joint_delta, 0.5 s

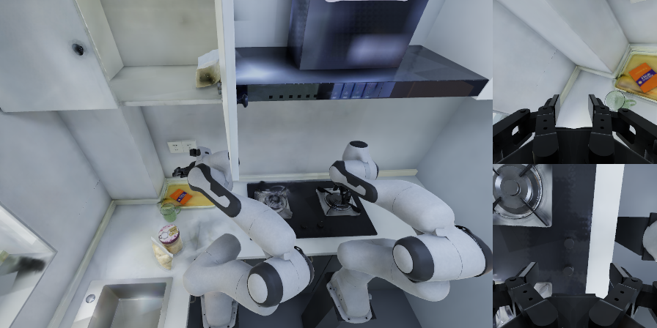R joints 1 -41 0 -155 -1 112 44, 321 -303 294, -2 -1 -100, -100 -4 2, 85. L joints 47 -64 -35 -159 16 141 -56, 363 469 449, 31 78 -54, 47 -62 -63, 36. Camera -384 201 1193, 73 -4 -68, -5 -100 0

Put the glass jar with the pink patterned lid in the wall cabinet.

L548452329479535454400501
